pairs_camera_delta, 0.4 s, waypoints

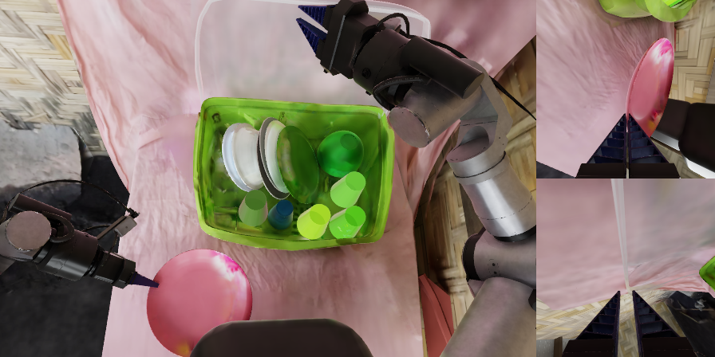R 60 -281 622, -54 -66 51, -11 66 74, 21. L -249 230 795, 69 42 59, 65 1 -76, 5. Camera 945, 10 -37 -92

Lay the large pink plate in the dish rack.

R: position x=+0 y=+0 z=+0 | L: position x=+143 y=-64 z=-38 rotation rx=+6.7 ry=-5.1 rz=-13.8 grip=-5
